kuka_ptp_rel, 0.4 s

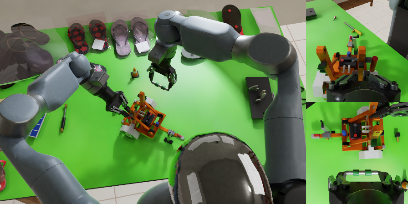R joints -139 -77 88 61 32 12 -71, 545 -35 139, -15 10 -98, 65 76 -2, 75. L joints -34 -58 98 -65 -57 -29 73, 442 93 110, -44 -55 -71, -78 62 0, 12. Camera -38 104 1206, 43 -8 -90, -18 -98 0

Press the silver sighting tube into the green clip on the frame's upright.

R: PTP_REL {A1 -2.96, A2 -4.09, A3 1.58, A4 -6.30, A5 1.56, A6 3.67, A7 -1.30}
R: GRIP(34.6)
L: GRIP(0.0)
